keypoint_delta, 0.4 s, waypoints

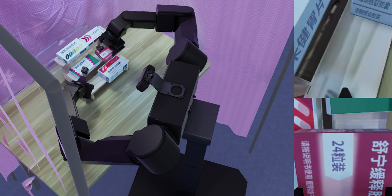R -185 1285 1255, -32 94 11, -72 -32 62, 67. L -279 1368 1081, 22 73 65, 95 0 -32, 0. Base. Camera 1423, 0 80 60, 100 0 0

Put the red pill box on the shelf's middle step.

R494510503496499503503502497 L501506496499502498499502498 B500500500
